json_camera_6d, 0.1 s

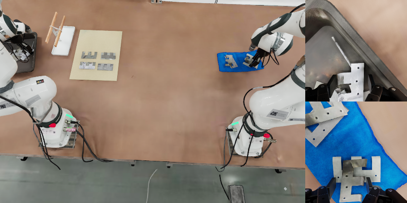R 659 -261 1246, -6 34 94, 49 -81 33, 62. L -827 -336 1249, -2 37 93, 85 50 -18, 63. Camera 1067, 2 -37 -93
{"right": {"position": [0.659, -0.261, 1.246], "rotation": [-0.868, -0.481, 0.119, 0.492, -0.806, 0.329], "gripper": 0.062}, "left": {"position": [-0.827, -0.336, 1.249], "rotation": [0.527, -0.784, 0.327, 0.850, 0.497, -0.178], "gripper": 0.063}}

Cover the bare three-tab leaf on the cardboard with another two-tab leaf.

{"right": {"position": [0.660, -0.263, 1.249], "rotation": [-0.860, -0.499, 0.109, 0.506, -0.805, 0.310], "gripper": 0.063}, "left": {"position": [-0.828, -0.338, 1.253], "rotation": [0.516, -0.792, 0.327, 0.856, 0.492, -0.159], "gripper": 0.063}}
